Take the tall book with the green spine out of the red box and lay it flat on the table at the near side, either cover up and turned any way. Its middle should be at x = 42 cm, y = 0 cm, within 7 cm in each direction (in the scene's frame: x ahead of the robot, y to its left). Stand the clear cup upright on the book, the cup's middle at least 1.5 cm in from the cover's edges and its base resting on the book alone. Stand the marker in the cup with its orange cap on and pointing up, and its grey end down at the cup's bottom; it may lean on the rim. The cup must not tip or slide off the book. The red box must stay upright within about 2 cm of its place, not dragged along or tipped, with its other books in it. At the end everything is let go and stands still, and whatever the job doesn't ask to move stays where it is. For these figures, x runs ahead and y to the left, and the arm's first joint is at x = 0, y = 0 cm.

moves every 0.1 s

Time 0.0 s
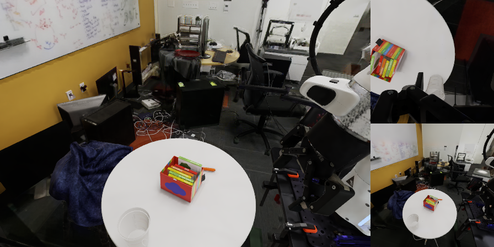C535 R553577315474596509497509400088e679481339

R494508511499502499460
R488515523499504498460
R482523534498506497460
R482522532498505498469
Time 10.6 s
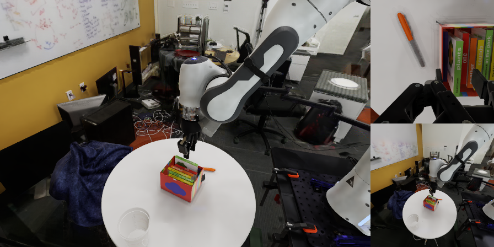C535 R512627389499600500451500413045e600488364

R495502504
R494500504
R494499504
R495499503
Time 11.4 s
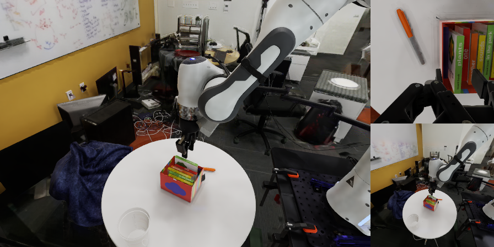C535 R511627390499600500450500413045e599489365

hold
R501499498
R502499498
R502499498
R501499498
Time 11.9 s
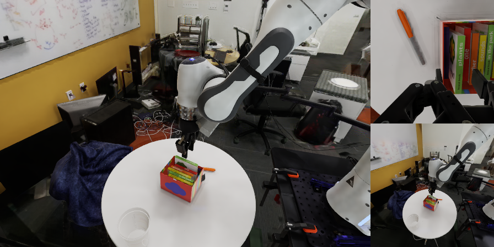C535 R511627391499600500450500413045e599489365

R501499498
R500499498
hold
hold
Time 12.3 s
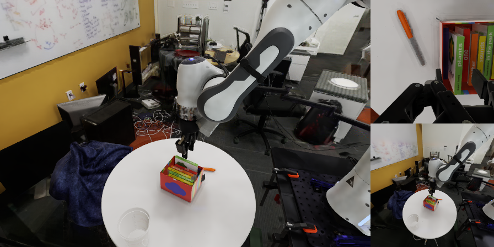C535 R511627390500600500450500413045e599489365

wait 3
R498509496499498501500
R496519493499497501500
R496528493499497501500
R496535496
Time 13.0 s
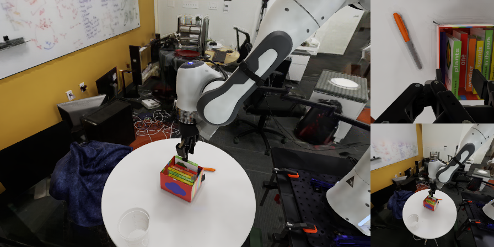C535 R511631388501600499451499413045e597490365

R494532500
R494526502500498502500
R493517503501498502500
R493511504501498503500
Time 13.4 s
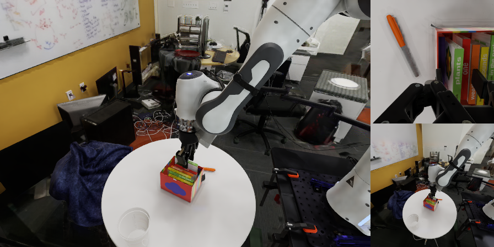C535 R512637387501600498451499413045e594494367

R493506505502498503500
R494505504502498503500
R495504504502498503460
R495504504502498503460
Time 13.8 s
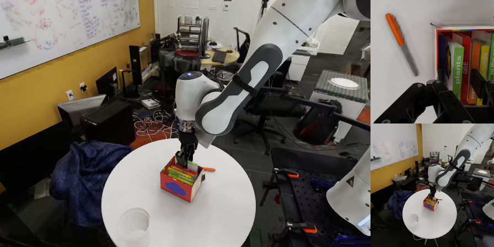C535 R511638387501600498451498413037e593494367

R495504504502498503460
R495504504502498502469
R497504503501498502478
R499504503501499501487
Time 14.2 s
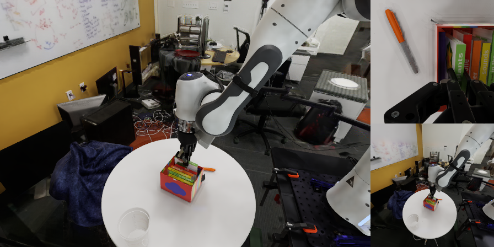C535 R510638388500600499452499412012e593494367

R499503502501499501489
R499503501500499501489
R498503500500499501489
R499504500
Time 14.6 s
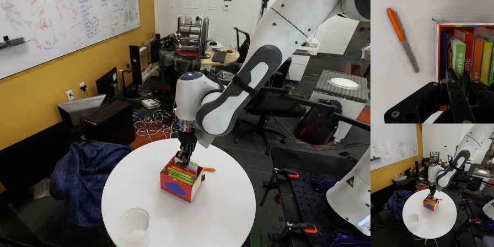C535 R510638388500600499453499412011e593494367

R499503500
R499503500
R499503500
R500496500
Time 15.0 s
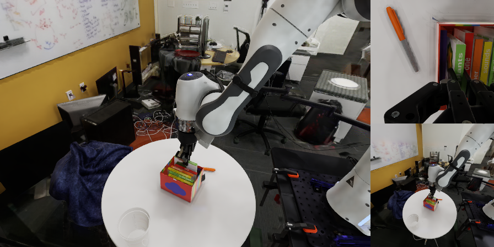C535 R510638388499600499453499412011e593494367

R500489500
R500477500
R501464499
R502449499
R504437498
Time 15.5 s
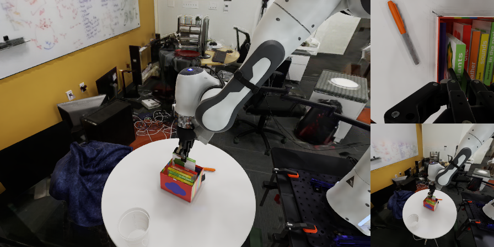C535 R508632389497600500453499412011e595492366

R508428496
R509424494499501498490
R510441493498501498490
R510460492498501497490
